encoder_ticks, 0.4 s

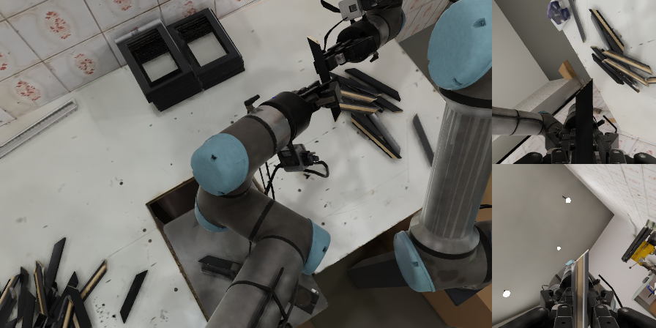R joints 67 -52 89 2 -47 22, 456 -239 318, -26 85 45, 51 52 -69, 19. L joints 29 -71 107 -189 -101 -45, 423 -220 308, 25 -86 -45, 51 51 -69, 36. Camera 185 91 971, 26 -16 -95, -51 -86 0
2806,1453,3058,2070,1512,2298,19,2373,1244,3268,-105,901,1540,36

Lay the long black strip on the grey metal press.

2806,1453,3058,2070,1512,2298,0,2372,1246,3267,-105,902,1539,0
